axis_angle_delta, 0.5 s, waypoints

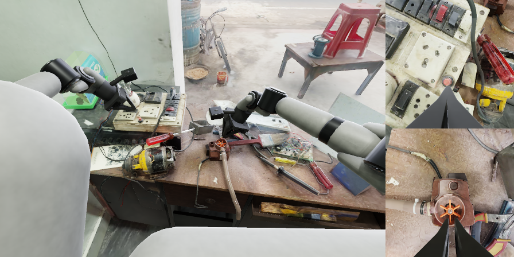R 556 -58 114, -5 38 -93, 99 16 1, 6. L 583 276 218, 23 -55 -81, -92 -38 0, 0. Base. Camera 64 61 639, 71 0 -71, 1 -100 1

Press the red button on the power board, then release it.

right position: -0.1 0.1 -0.2; rotation: -0.72 0.55 0.43 0.1; gripper: 0.6
left position: 0.2 0.5 -0.7; rotation: -0.48 0.88 0.05 0.2
base: 0.0 0.0 0.0
